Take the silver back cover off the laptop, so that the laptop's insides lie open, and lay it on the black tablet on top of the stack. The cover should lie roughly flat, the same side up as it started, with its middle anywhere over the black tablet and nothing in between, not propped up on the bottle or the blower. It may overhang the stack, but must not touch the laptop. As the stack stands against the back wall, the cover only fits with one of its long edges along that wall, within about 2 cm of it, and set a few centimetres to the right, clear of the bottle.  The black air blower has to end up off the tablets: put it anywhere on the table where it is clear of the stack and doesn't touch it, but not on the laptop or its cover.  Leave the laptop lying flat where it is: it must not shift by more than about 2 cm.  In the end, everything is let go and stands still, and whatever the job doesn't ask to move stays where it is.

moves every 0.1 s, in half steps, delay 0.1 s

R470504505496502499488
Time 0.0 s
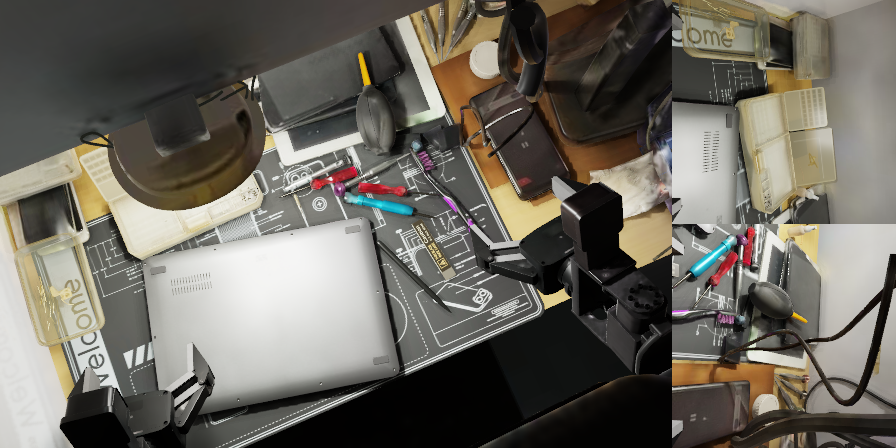C577 R548687299458556571586500551107e607627187 L445687255481557580597500523107e473627132

R442510509495506497488
R423502515496506499490e485548546
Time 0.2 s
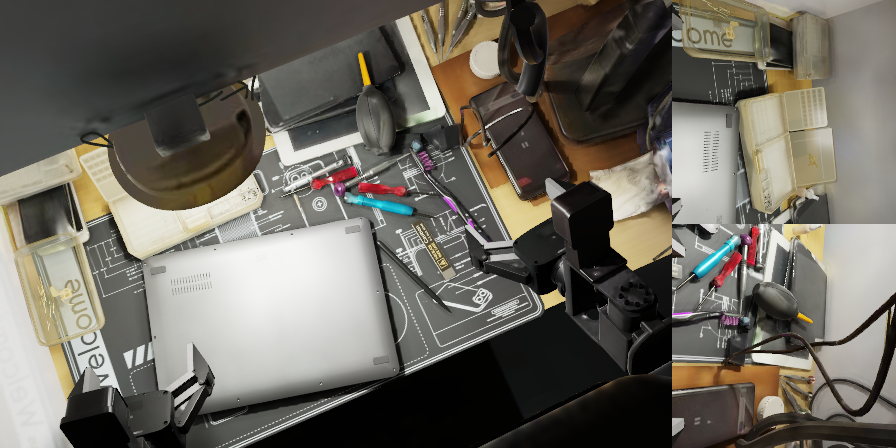C577 R546688299460559571587499550101e606629188 L445687255481557580597500523107e473627132

R421504512494506501485e487550555
R421506512494504499488
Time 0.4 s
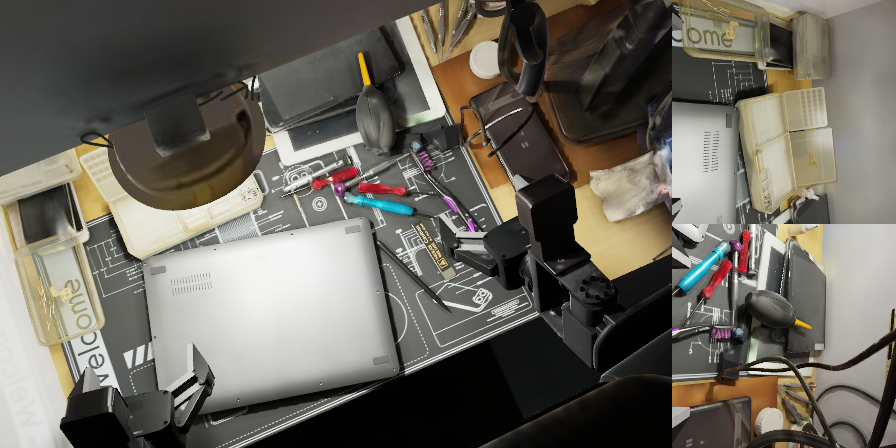C577 R538689300463560571588500547094e603634192 L445687255481557580597500523107e473627132

R423506513494506499491
R425506515492506498485e455548551
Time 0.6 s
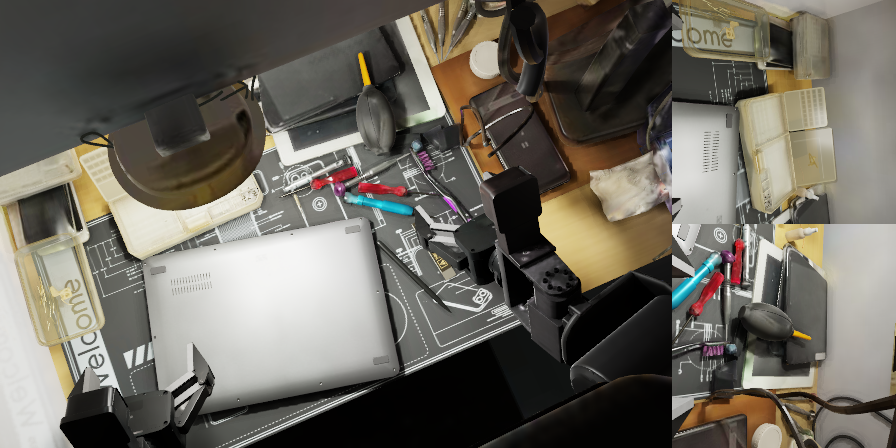C577 R530690301466563570590500544084e599640198 L445687255481557580597500523107e473627132

R422508517492506498487e457548560
R428506518494504499491
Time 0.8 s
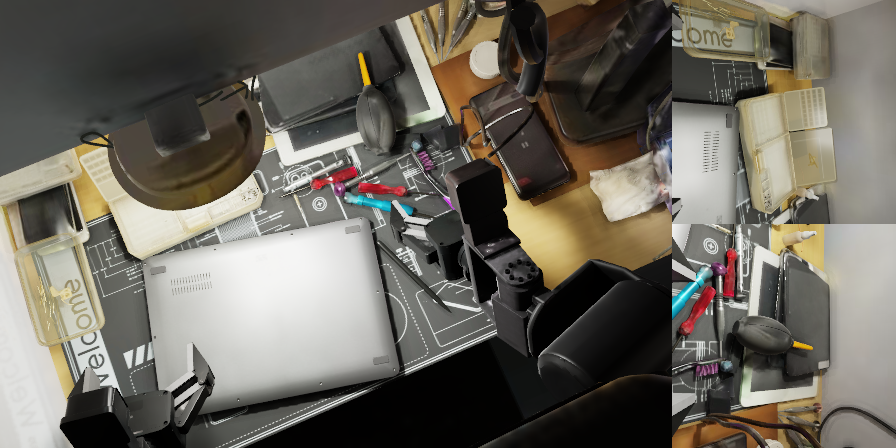C577 R523692303469566568591500542073e594644202 L445687255481557580597500523107e473627132

R446508537492508498495
R464510555490510498500e441538568
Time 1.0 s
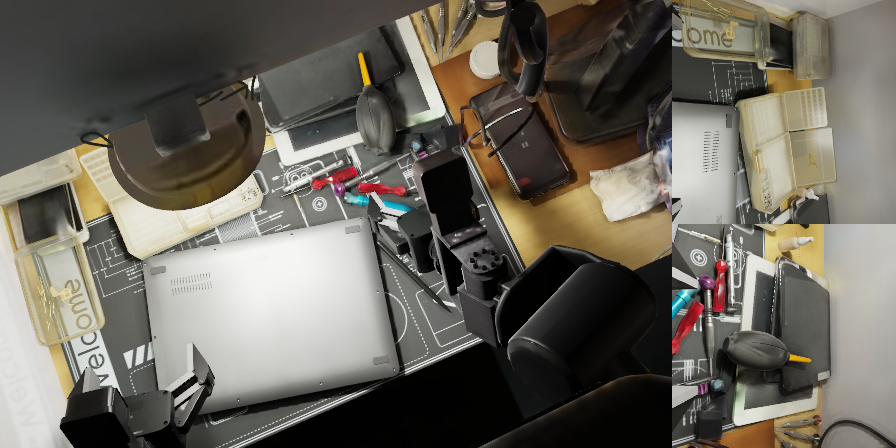C577 R517693305471569567592500540071e588648208 L445687255481557580597500523107e473627132

R476506558492510498500e458530572
R491506555495506495500
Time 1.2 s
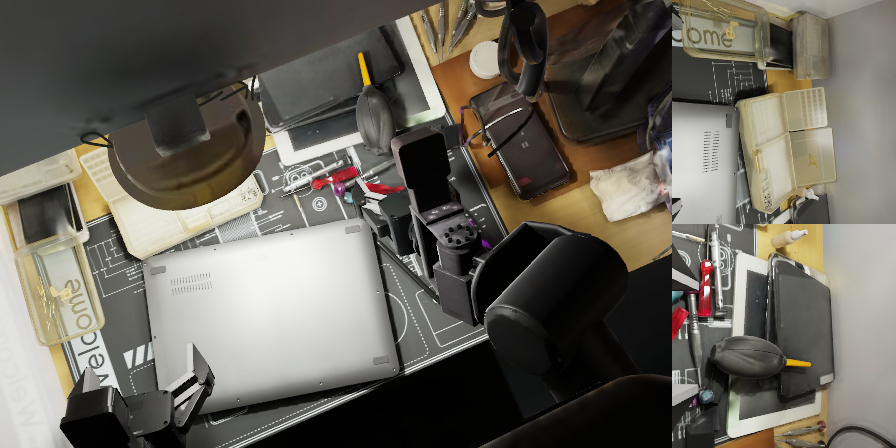C577 R514694311473571565593501537069e583651213 L445687255481557580597500523107e473627132

R496506544495506497500
R497502538496506499500
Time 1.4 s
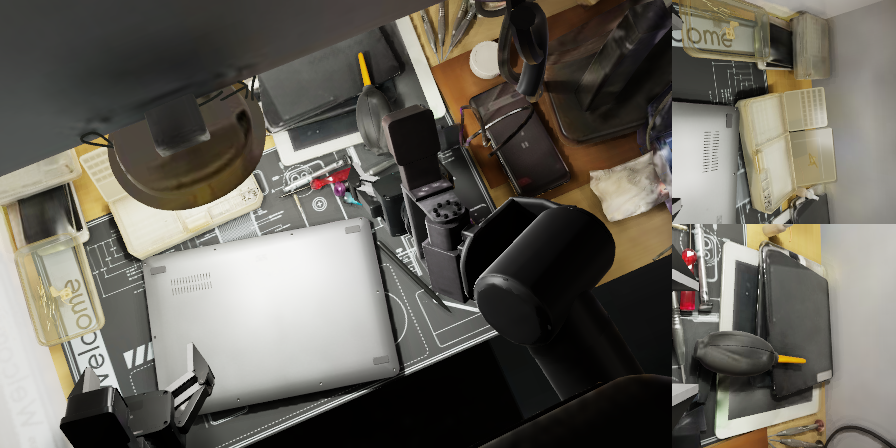C577 R514695314475572564593501536069e581653217 L445687255481557580597500523107e473627132

R499504531496504499500e499508541
R500504525499504498500e507506541
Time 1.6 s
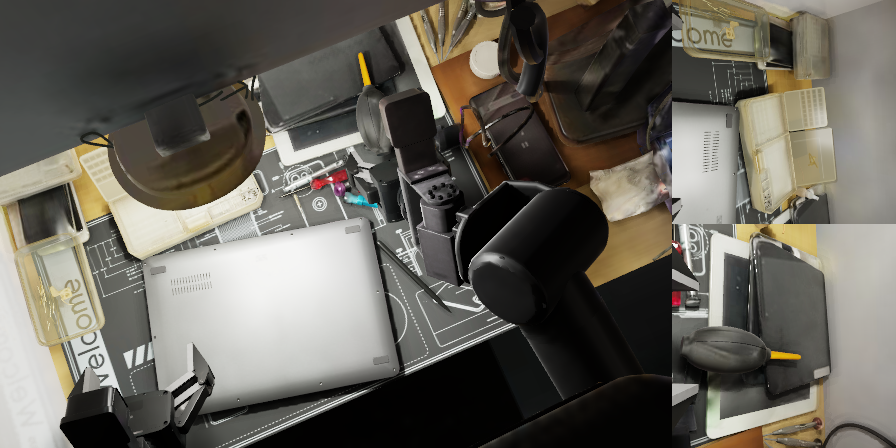C577 R513695317476574563594501534069e579653221 L445687255481557580597500523107e473627132

R505504524
R500502518499502498500
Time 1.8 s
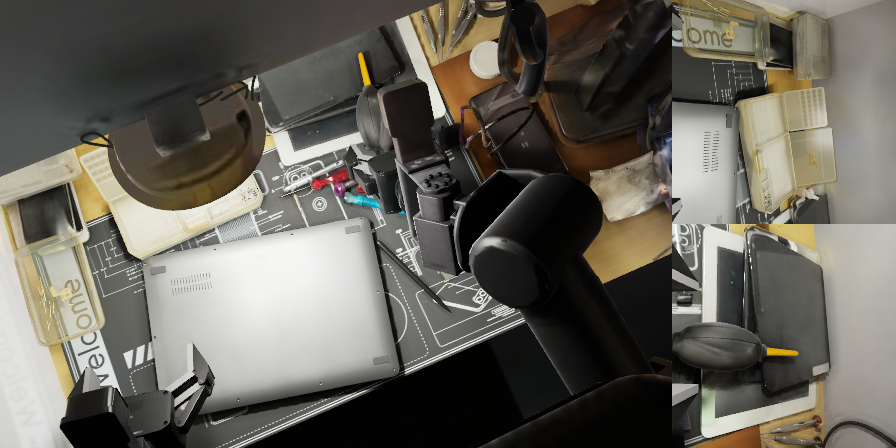C577 R513696319478574563594501533069e580654225 L445687255481557580597500523107e473627132

R500502516
R500500518498504500500e510502535
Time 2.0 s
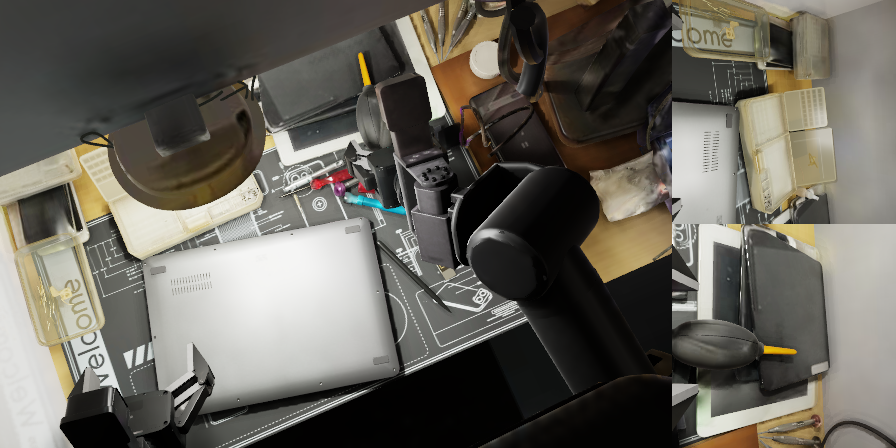C577 R513696321478575563595500532069e579654226 L445687255481557580597500523107e473627132

R501502515e520502538
R503502513
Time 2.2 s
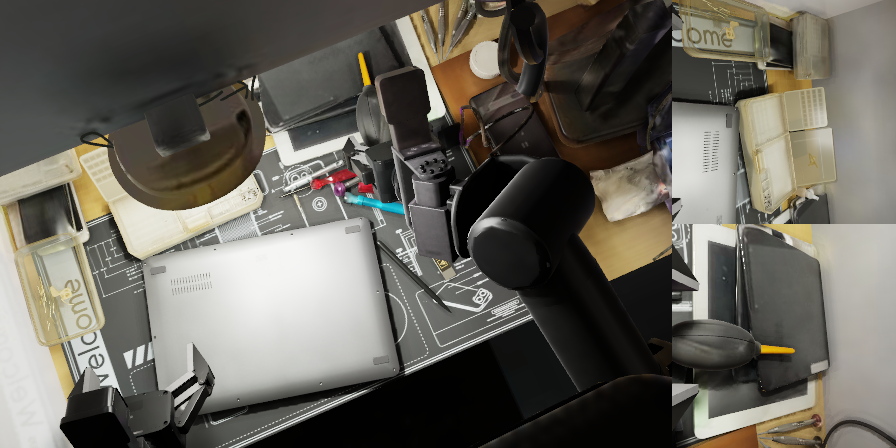C577 R514696322479575563595500531069e580655230 L445687255481557580597500523107e473627132

hold
hold
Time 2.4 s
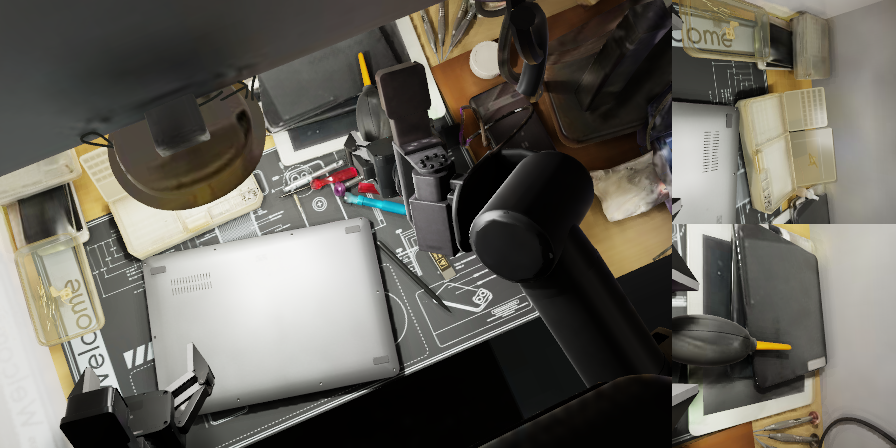C577 R513696323479575563595500531069e581655231 L445687255481557580597500523107e473627132

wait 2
R498518516
R497532528
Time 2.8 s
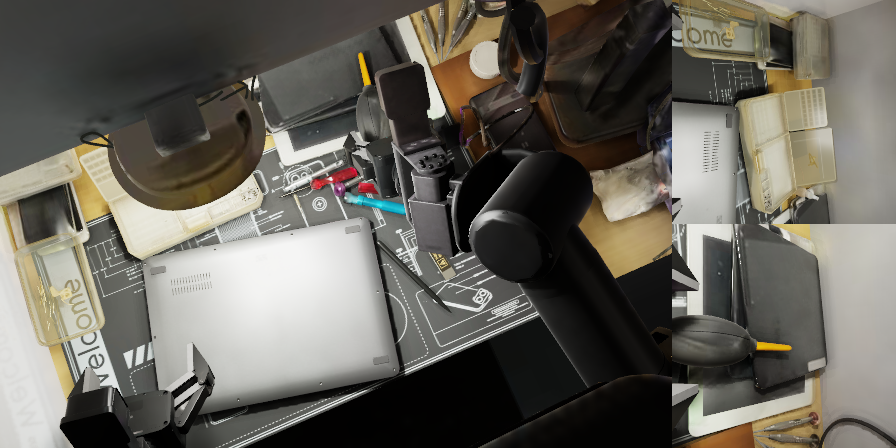C577 R513697323479575563595500531069e581655232 L445687255481557580597500523107e473627132

R499534531
R498518518e523498540
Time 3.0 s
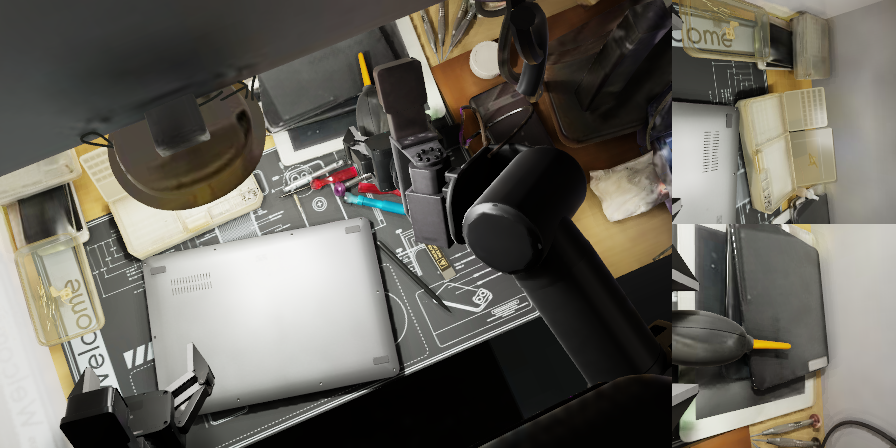C577 R513700326480575563595500531069e581655234 L445687255481557580597500523107e473627132

R497514514e529496544
R498516516
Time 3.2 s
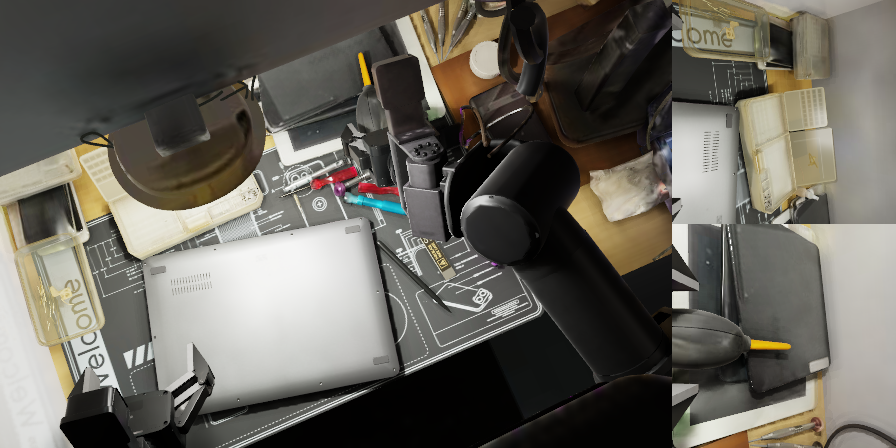C577 R513702328479575563595501531069e583654237 L445687255481557580597500523107e473627132

R495518513
R493514511
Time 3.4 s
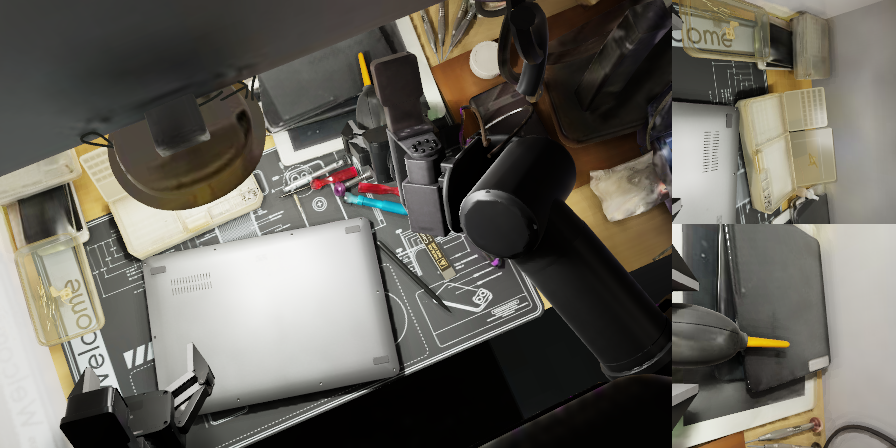C577 R513704329480575563595500531069e584654240 L445687255481557580597500523107e473627132

R495512511e515494532
R496510509e520494536
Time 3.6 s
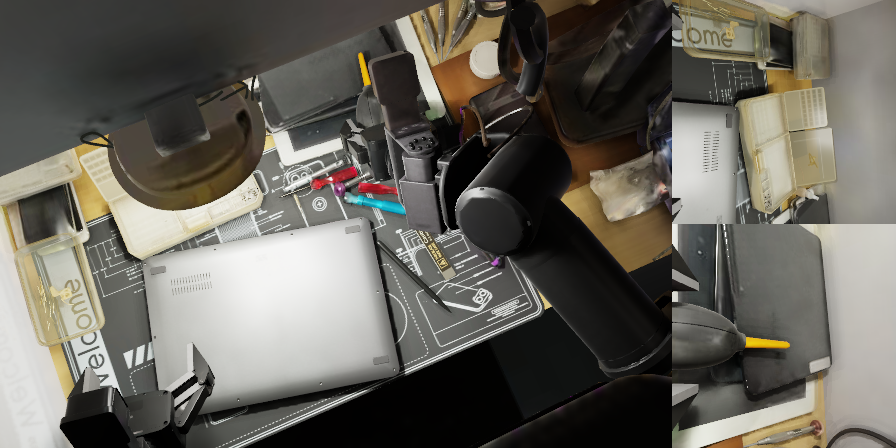C577 R512705330479575563595500531069e585654242 L445687255481557580597500523107e473627132

R501512513
R496512509
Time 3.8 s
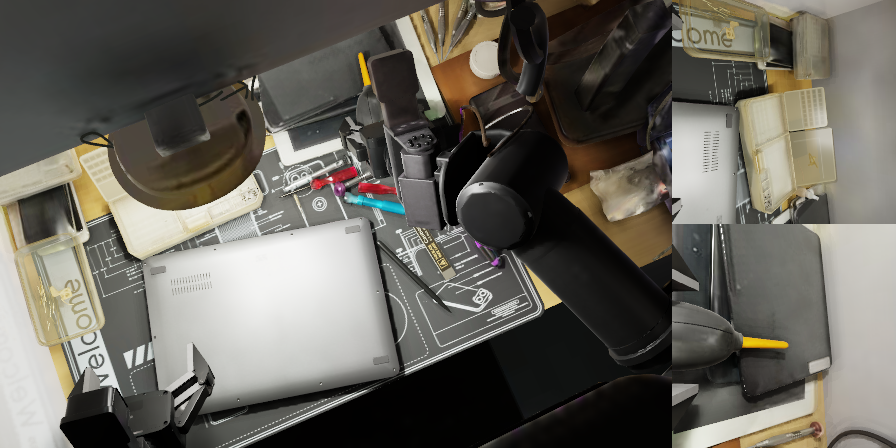C577 R512706332480575563595500531069e587653245 L445687255481557580597500523107e473627132

R497506505
R498502501498498500464e507496514
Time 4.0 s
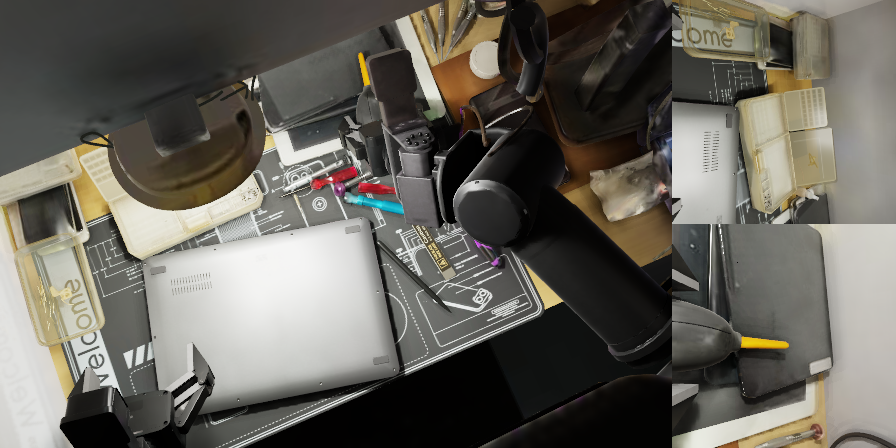C577 R512707333480575563595500531069e587653246 L445687255481557580597500523107e473627132

R496500499498498500464e509496514
R501498504500500500474
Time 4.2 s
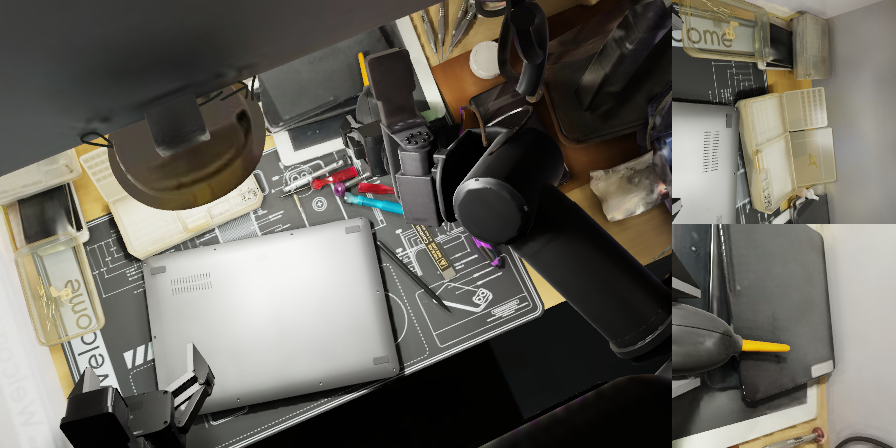C577 R511707332479576562595500531046e587653247 L445687255481557580597500523107e473627132

R500500500500500500488
R500500500500500500490
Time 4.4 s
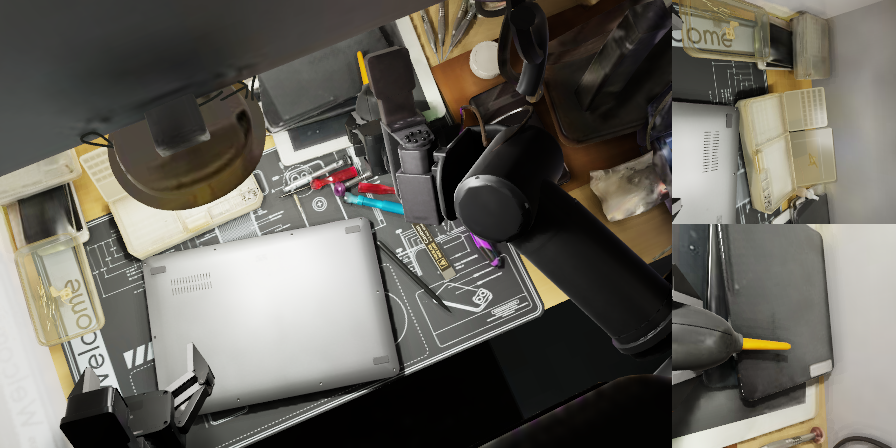C577 R511707332479576562595500531044e587653248 L445687255481557580597500523107e473627132

R500500500500500500491
R500500500500500500491
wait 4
R503470478502498499490
R506440456
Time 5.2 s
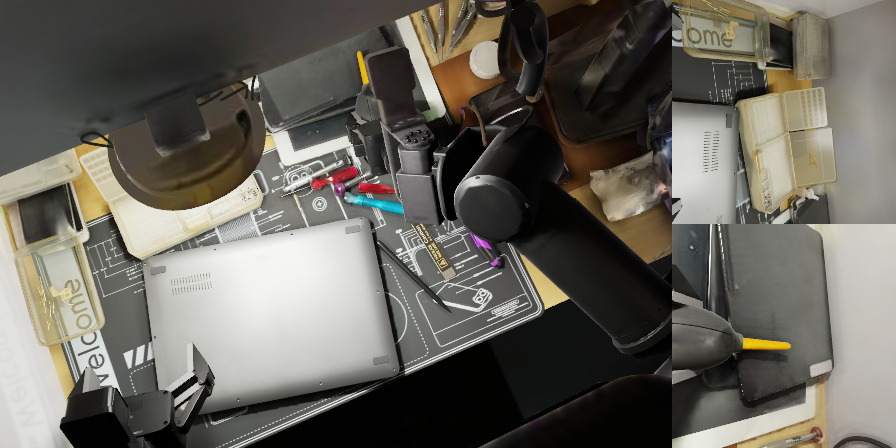C577 R511706332480576562595500532043e588653247 L445687255481557580597500523107e473627132

R512444439505492497490
R523462438505486495490e557488476
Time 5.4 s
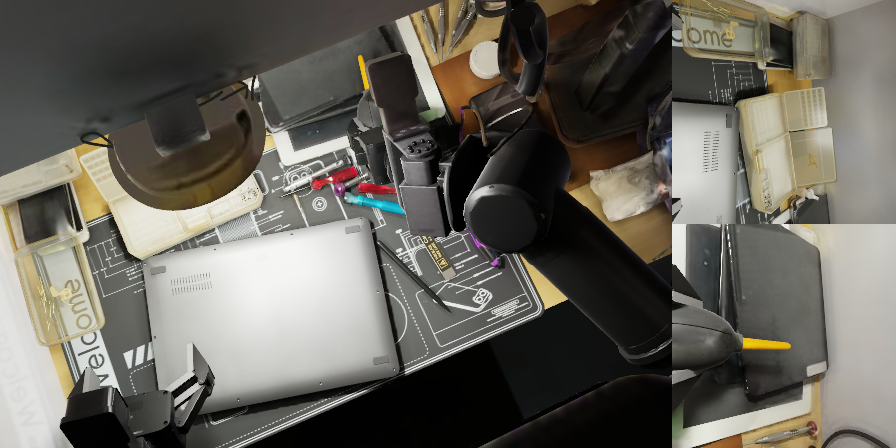C577 R512700327479575563594499533043e590653245 L445687255481557580597500523107e473627132

R521482447503488495490e551488485
R521484447504488493490
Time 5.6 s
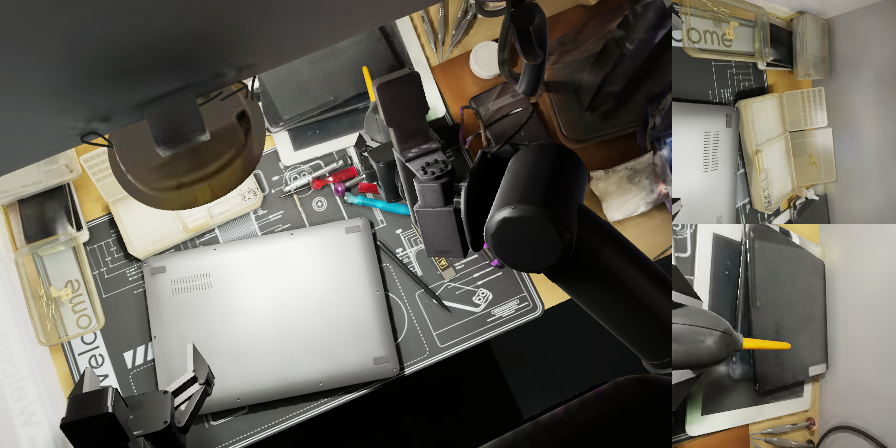C577 R514697321478574563593496537043e596652242 L445687255481557580597500523107e473627132

R520486441506488493490
R521488443503488495490
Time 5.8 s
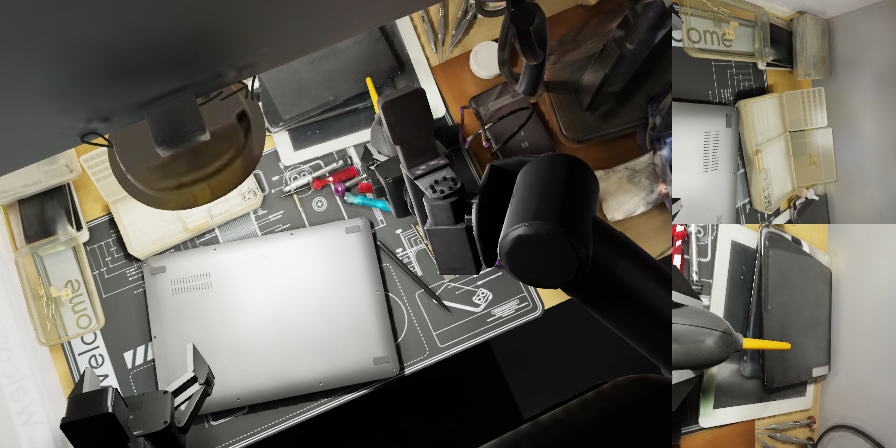C577 R517695315477573564591492542043e601650240 L445687255481557580597500523107e473627132

R513494464501492496490
R511494472503494497490
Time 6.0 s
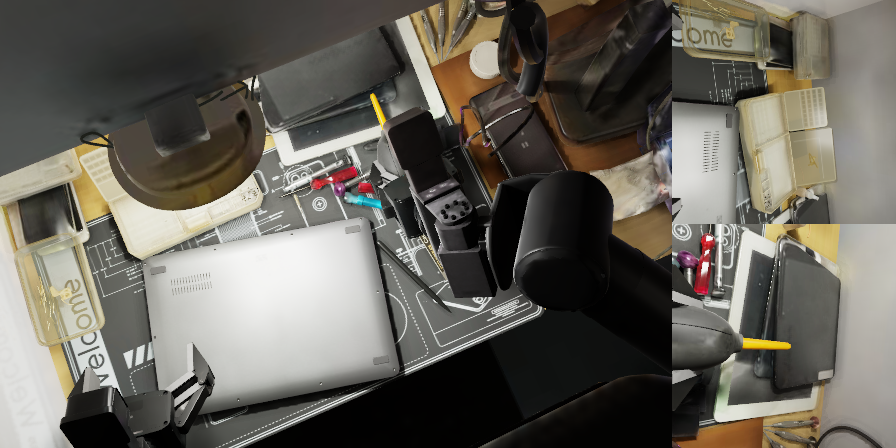C577 R518695312476574563589491544043e604649239 L445687255481557580597500523107e473627132

R511494472503494497490
R511496470500494498490
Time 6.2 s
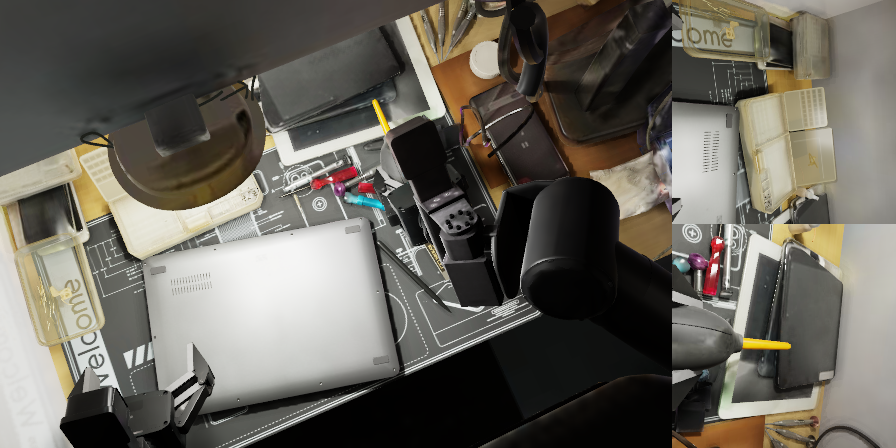C577 R519694309476573564588489545043e606648238 L445687255481557580597500523107e473627132

R509494478502494499490
R507494481
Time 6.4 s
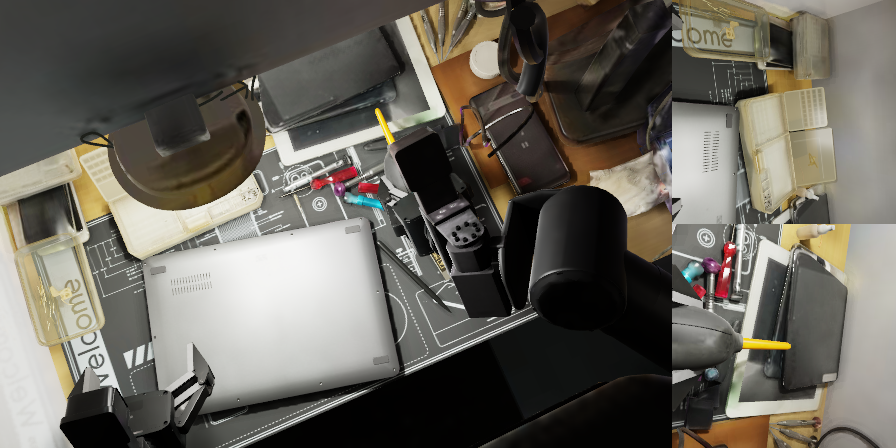C577 R520693307475573564588488547043e608647237 L445687255481557580597500523107e473627132

R505496481500496498490
R504496482
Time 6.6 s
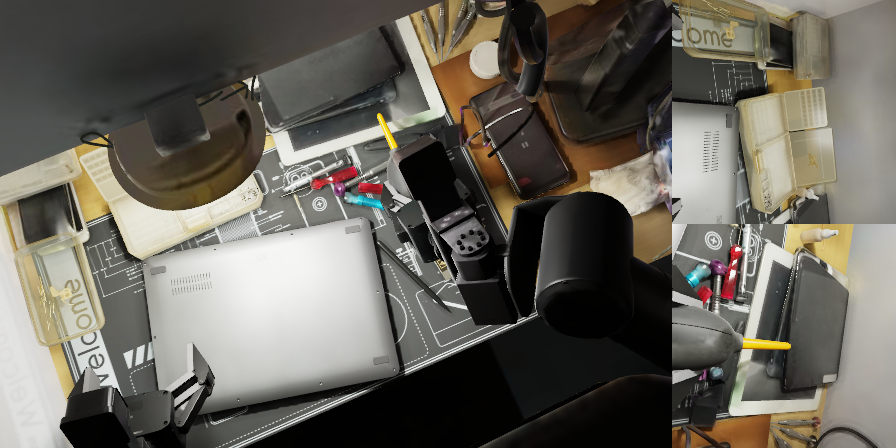C577 R521693305475573564587488548043e610646236 L445687255481557580597500523107e473627132

R506496485500496498490
R506496485
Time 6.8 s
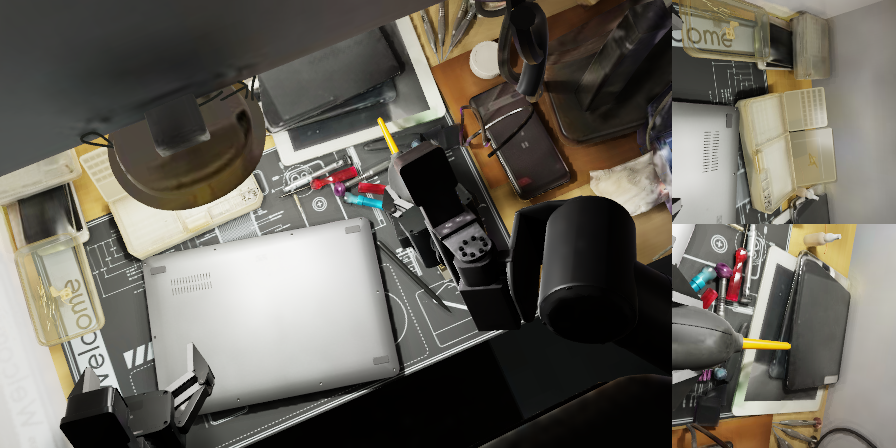C577 R522693304475573564586487549043e611646236 L445687255481557580597500523107e473627132

R505498489502496499490
R500500492
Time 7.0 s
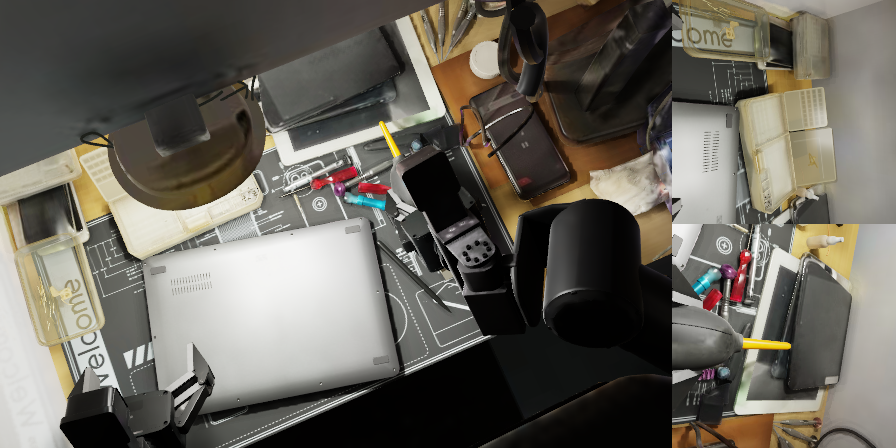C577 R522692303475573564586486550043e612645236 L445687255481557580597500523107e473627132

R499500496
hold
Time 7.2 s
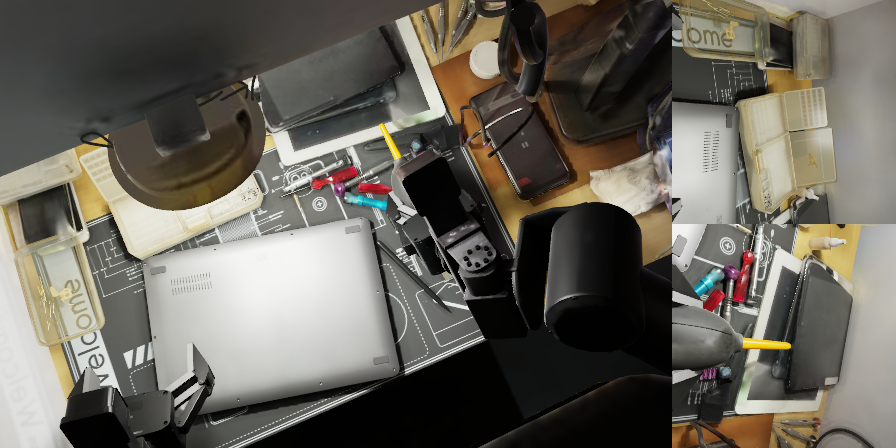C577 R522692302474572564585486550043e612645236 L445687255481557580597500523107e473627132

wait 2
R524500483496498501490
R549504466494496501490
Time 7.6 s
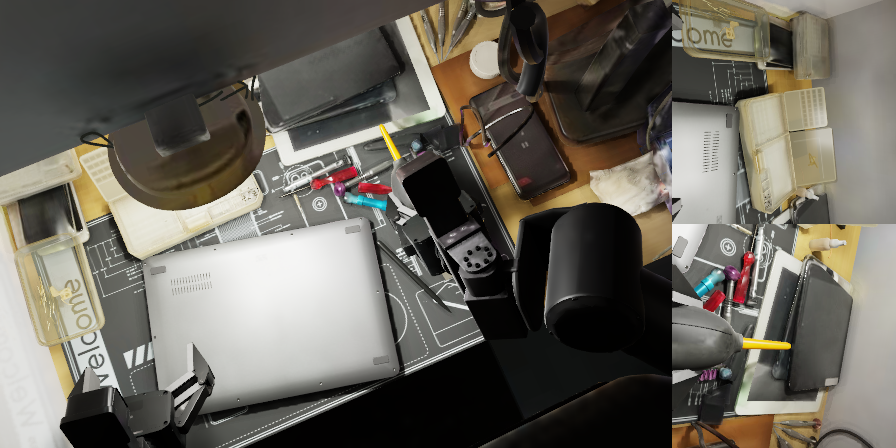C577 R523692301474573564585486551043e614644235 L445687255481557580597500523107e473627132

R562508463494496501490
R563508459494494501490
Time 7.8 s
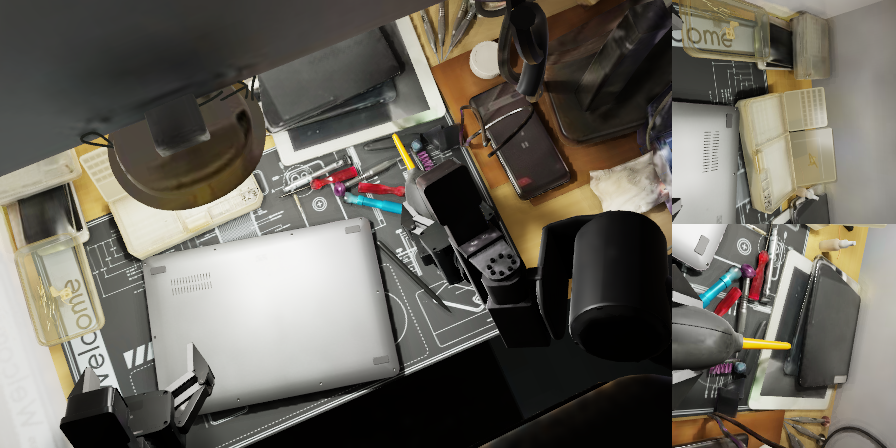C577 R528693298472574562584488552043e619640234 L445687255481557580597500523107e473627132

R565508460494494501490
R563508461494494499490
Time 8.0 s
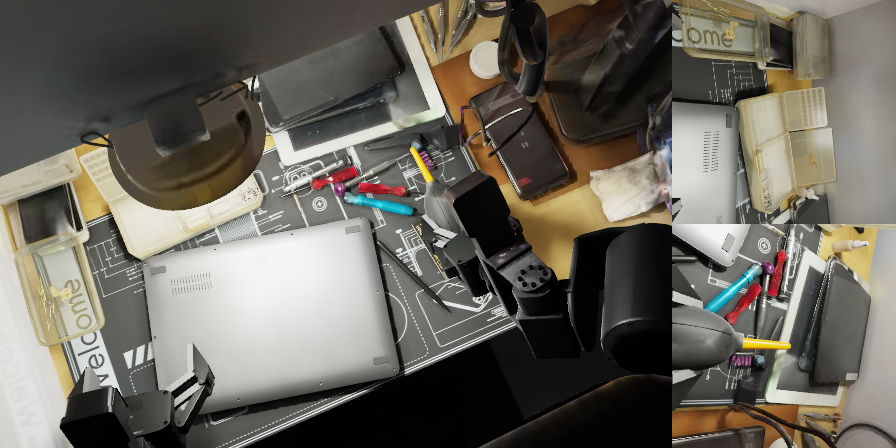C577 R534693294470575559583490554043e626634232 L445687255481557580597500523107e473627132

R565514468492494498490
R568518473492492500490
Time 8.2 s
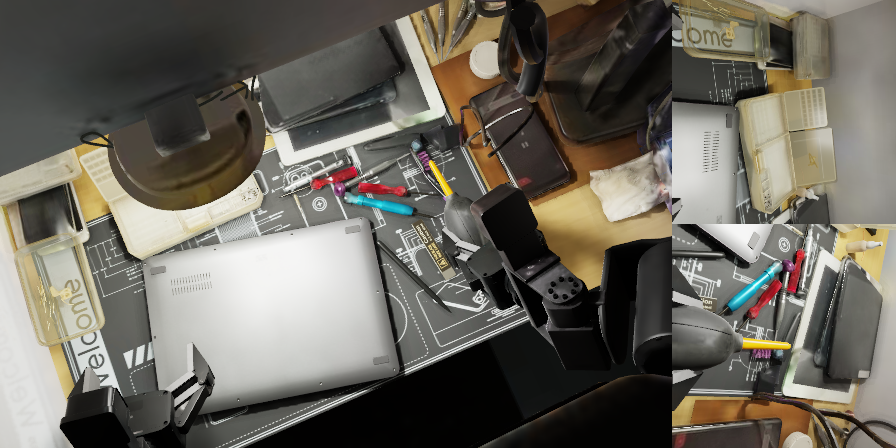C577 R541694290468576556582492557043e634625231 L445687255481557580597500523107e473627132

R569518477492492500490
R572524482490492498490e539432499
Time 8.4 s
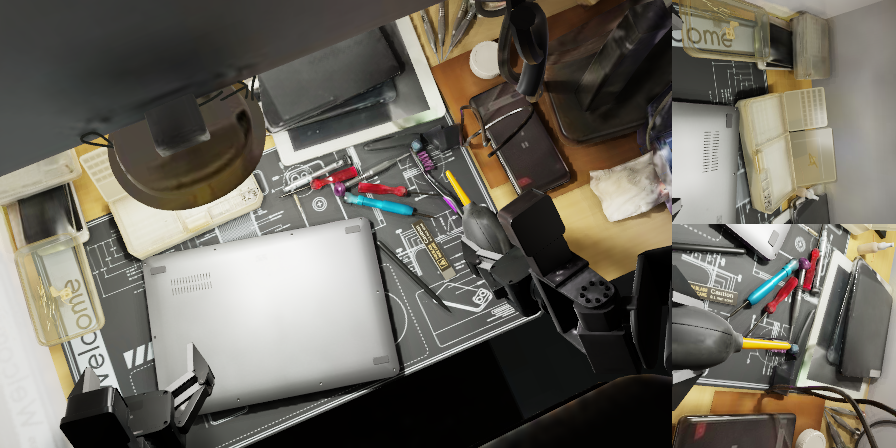C577 R548696288466577553580494560043e639618232 L445687255481557580597500523107e473627132

R573528488490492498490e533436501
R572528492490494498490
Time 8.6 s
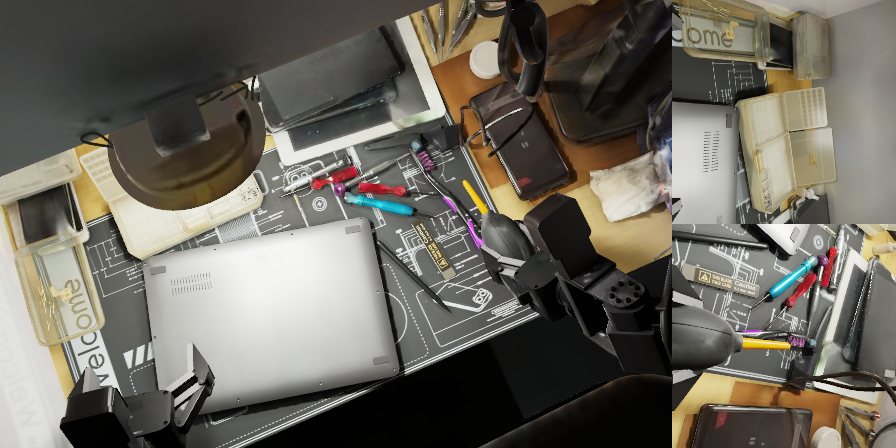C577 R554698287464579549578497563043e643611232 L445687255481557580597500523107e473627132

R546518494495496497490
R536518496496496499490
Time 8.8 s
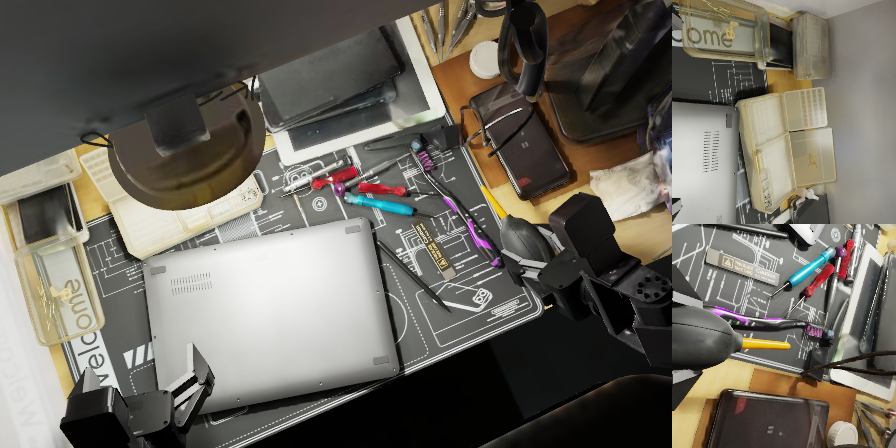C577 R558700286464580547577498564043e644608233 L445687255481557580597500523107e473627132

R533520498496496501490
R540524497495496497490
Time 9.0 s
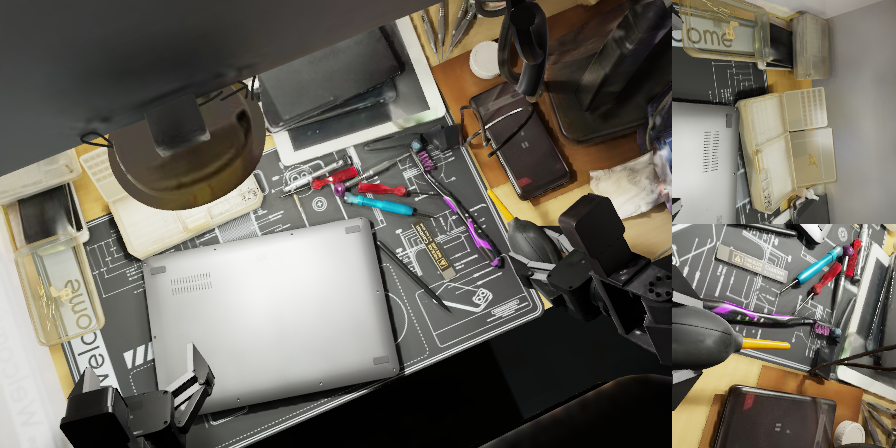C577 R561701286462581545576499565043e645605233 L445687255481557580597500523107e473627132

R530518497
R520512501
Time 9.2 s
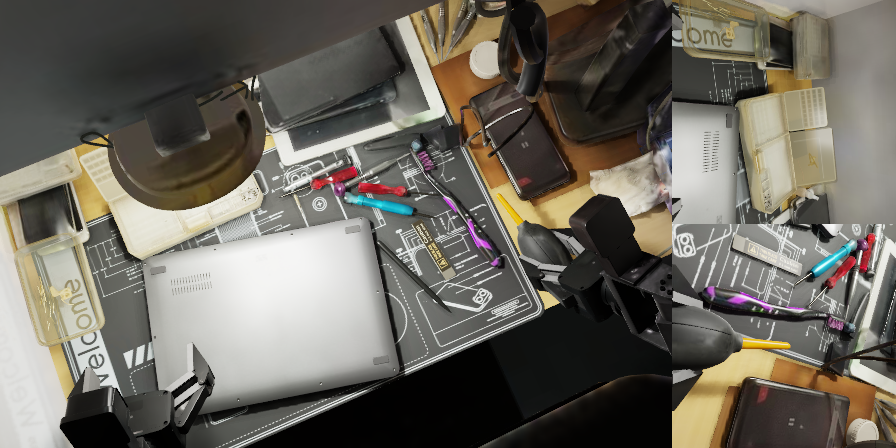C577 R564703285462582543575500566043e646604234 L445687255481557580597500523107e473627132

R510514500
R506516501
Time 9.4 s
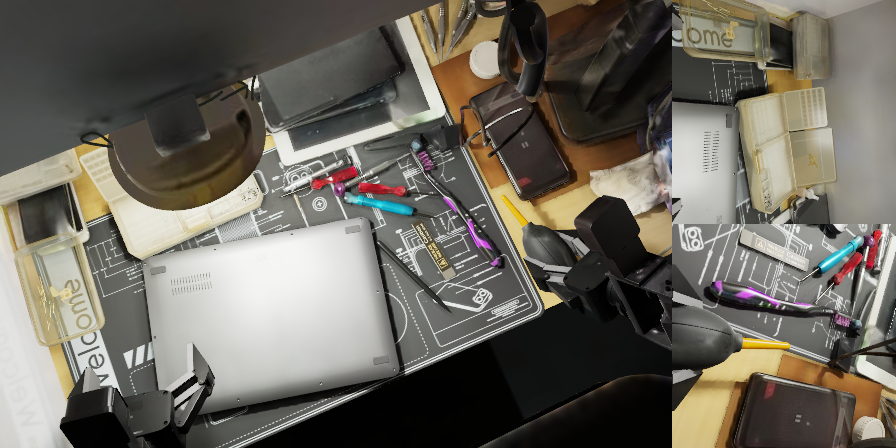C577 R566705285462582543575500566043e646603234 L445687255481557580597500523107e473627132

R502516500
R502516500
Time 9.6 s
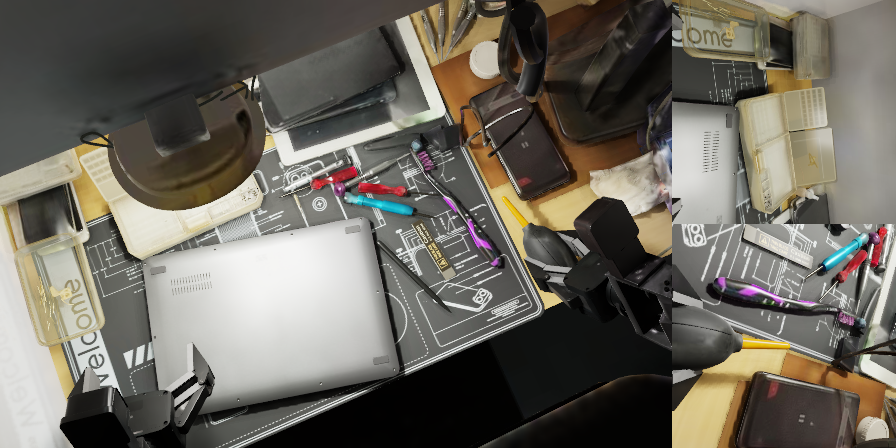C577 R566706285462582543575499566043e646604234 L445687255481557580597500523107e473627132

R500516502
R500516502
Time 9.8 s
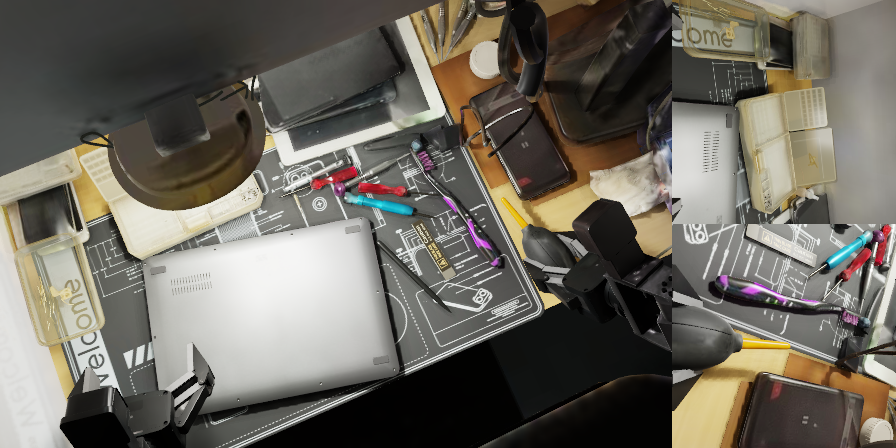C577 R566708285462582543575499566043e645605233 L445687255481557580597500523107e473627132

R500508502
hold
